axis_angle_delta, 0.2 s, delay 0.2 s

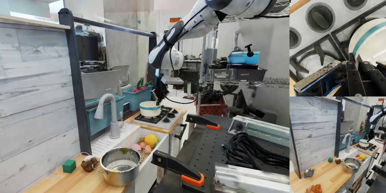R 639 -423 88, 10 4 -99, 42 90 8, 5. Camera 209 417 382, 51 -82 -25, -85 -53 0

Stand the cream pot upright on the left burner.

position: 0.2 0.0 0.0; rotation: -0.97 -0.23 0.05 1.0; gripper: 2.8
